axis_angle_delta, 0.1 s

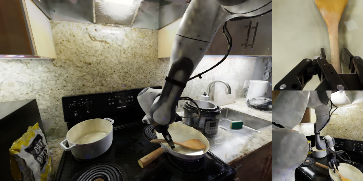R 476 -14 98, -17 -42 -89, -92 38 0, 38. Camera 100 381 536, 87 -43 -24, -45 -89 -3

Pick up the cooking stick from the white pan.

position: 0.0 0.0 0.0; rotation: -0.06 0.78 0.62 0.1; gripper: 0.0
